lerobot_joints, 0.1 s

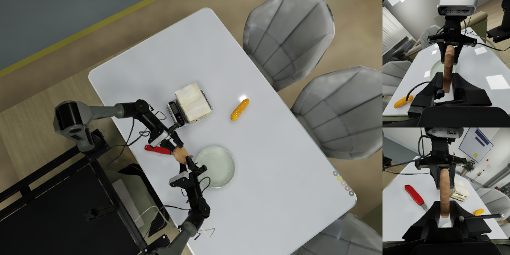R joints 14 102 -51 -80 -54 17, 326 -12 153, 25 91 -34, 88 -7 47, 16. L joints -13 97 -50 90 -57 -22, 325 56 165, 26 -88 -40, -87 -3 -49, 16. Camera 295 -110 1165, 12 20 -97, 86 -51 0
{"right_j1.pos": 13.8, "right_j2.pos": 102.1, "right_j3.pos": -50.8, "right_j4.pos": -79.7, "right_j5.pos": -53.7, "right_j6.pos": 16.7, "right_grip.pos": 19, "left_j1.pos": -12.7, "left_j2.pos": 97.2, "left_j3.pos": -49.8, "left_j4.pos": 90.3, "left_j5.pos": -57.3, "left_j6.pos": -22.3, "left_grip.pos": 20}

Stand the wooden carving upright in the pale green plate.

{"right_j1.pos": 13.7, "right_j2.pos": 102.0, "right_j3.pos": -51.0, "right_j4.pos": -80.3, "right_j5.pos": -53.8, "right_j6.pos": 17.0, "right_grip.pos": 0, "left_j1.pos": -12.8, "left_j2.pos": 97.2, "left_j3.pos": -49.8, "left_j4.pos": 90.3, "left_j5.pos": -57.4, "left_j6.pos": -22.2, "left_grip.pos": 48}
